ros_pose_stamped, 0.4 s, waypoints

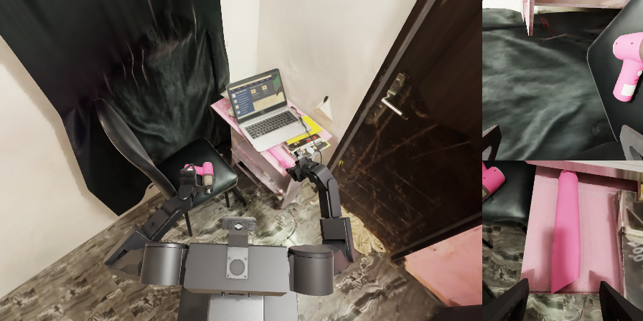R 497 -232 37, 56 49 -67, 66 -75 -1, 58. L 447 227 32, 94 -2 -34, -34 1 -94, 99. Camera -129 -14 1110, 52 2 -85, 3 -100 0
right_pose: {position: {x: 0.4971, y: -0.2317, z: 0.0369}, orientation: {x: -0.855, y: -0.321, z: -0.379, w: 0.146}}
right_gripper: {position: 0.0578}
left_pose: {position: {x: 0.4470, y: 0.2267, z: 0.0321}, orientation: {x: -0.571, y: 0.585, z: -0.410, w: 0.404}}
left_gripper: {position: 0.0993}

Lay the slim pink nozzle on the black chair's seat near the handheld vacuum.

right_pose: {position: {x: 0.5149, y: -0.2207, z: 0.0152}, orientation: {x: -0.856, y: -0.321, z: -0.380, w: 0.144}}
right_gripper: {position: 0.0585}
left_gripper: {position: 0.0991}
